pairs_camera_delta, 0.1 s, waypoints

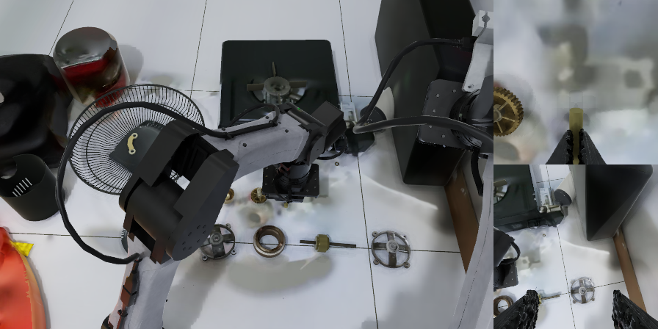R 250 -52 519, 17 -8 98, 97 21 -15, 52. L 80 65 853, 0 46 89, 100 6 -3, 6. Camera 779, 0 -56 -83

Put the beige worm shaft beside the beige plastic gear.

R: position x=+4 y=+5 z=-6 rotation rx=+1.6 ry=-0.6 rz=-1.0 | L: position x=+4 y=-9 z=+8 rotation rx=+3.1 ry=+0.5 rz=-1.4 grip=-6
